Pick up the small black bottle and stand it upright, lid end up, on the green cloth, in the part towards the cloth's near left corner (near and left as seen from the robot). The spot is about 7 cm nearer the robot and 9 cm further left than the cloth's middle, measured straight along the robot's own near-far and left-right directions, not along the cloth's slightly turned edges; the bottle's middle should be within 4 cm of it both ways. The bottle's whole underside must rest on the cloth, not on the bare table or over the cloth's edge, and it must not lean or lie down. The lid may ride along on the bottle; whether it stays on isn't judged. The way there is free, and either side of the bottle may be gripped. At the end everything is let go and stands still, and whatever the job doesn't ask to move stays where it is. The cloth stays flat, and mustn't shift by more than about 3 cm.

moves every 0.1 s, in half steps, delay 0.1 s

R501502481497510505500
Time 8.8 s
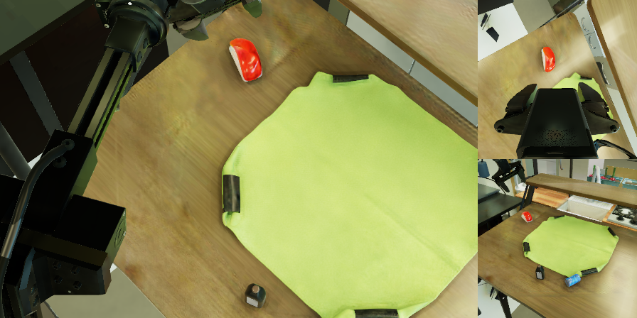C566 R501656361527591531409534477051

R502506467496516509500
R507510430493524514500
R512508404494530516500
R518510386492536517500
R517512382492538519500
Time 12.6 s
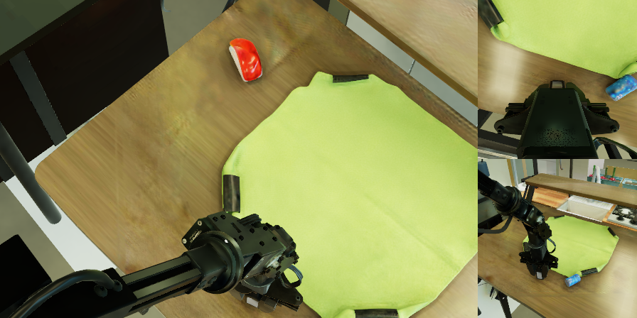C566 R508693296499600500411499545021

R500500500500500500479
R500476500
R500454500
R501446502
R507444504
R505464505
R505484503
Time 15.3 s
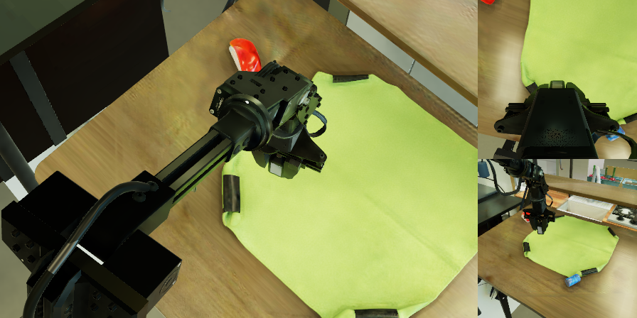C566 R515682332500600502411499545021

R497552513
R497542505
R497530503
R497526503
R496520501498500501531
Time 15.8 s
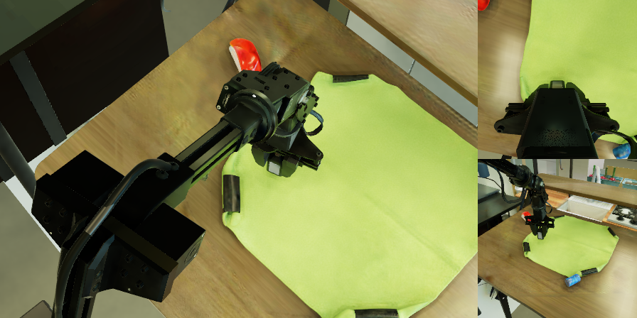C566 R515690334499600501411499545021

R496516501498500501531
R497512503500500500524
R496512501500500500506
R496512501
R496512501
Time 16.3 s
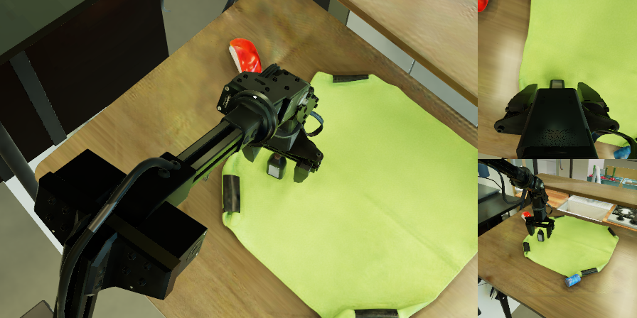C566 R515691335499600501411499545050

R496508501
R498506501
hold
hold
R500488500
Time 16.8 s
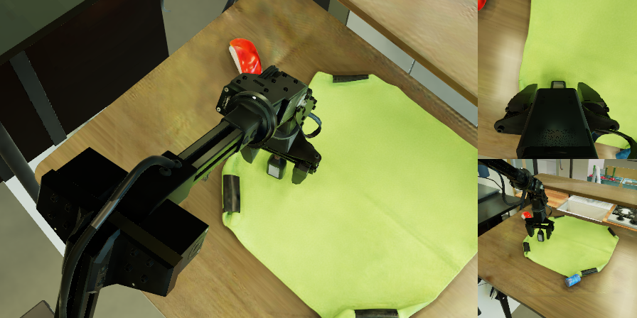C566 R514692335499600501411499545050

R501472502
R500446500
R498428499
R496410501
R493410496
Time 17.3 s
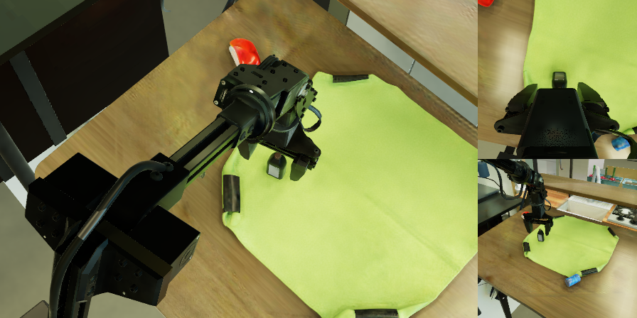C566 R513685334497600498411498545050

R492430494
R495446497
R498468499
R500482500
R500488500
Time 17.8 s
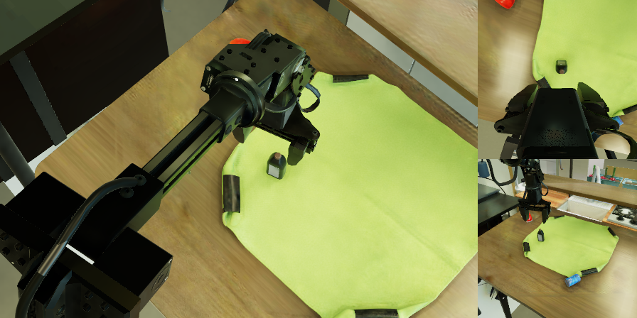C566 R512674333498600500411498545050

R500488500
R499488498
R499488498
R502492499
R502496499
hold
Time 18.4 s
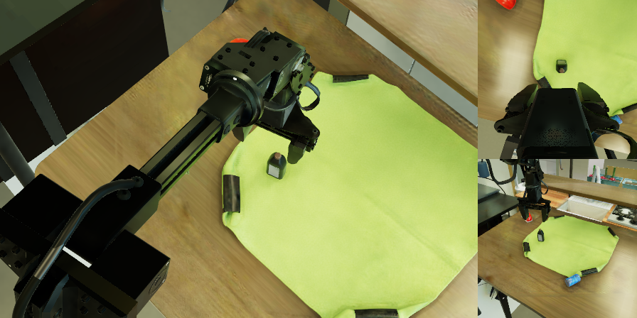C566 R512673333498600500411498545050

hold
hold
hold
hold
hold
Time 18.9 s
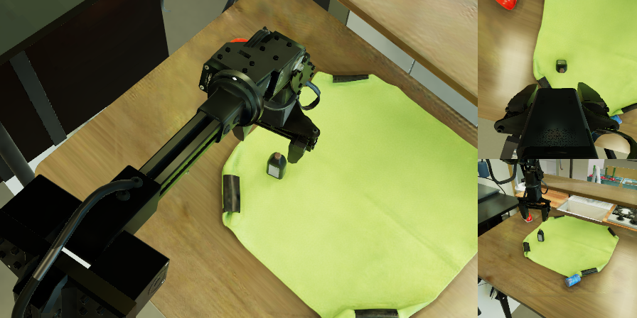C566 R512673333498600500411498545050

hold
hold
hold
hold
hold
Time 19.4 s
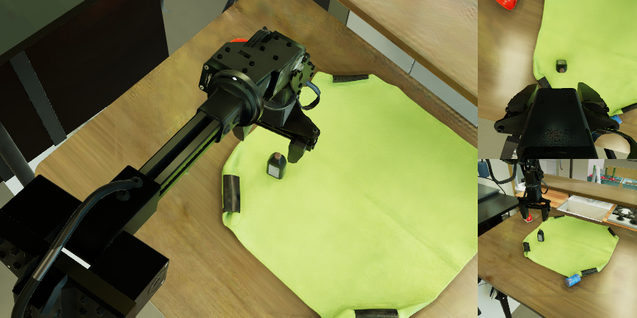C566 R512673333498600500411498545050

hold
hold
hold
hold
hold
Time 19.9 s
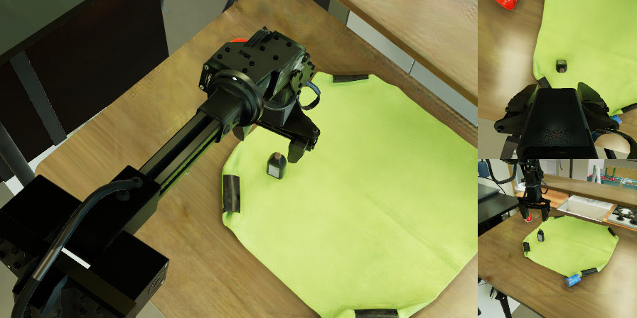C566 R512673333498600500411498545050

done
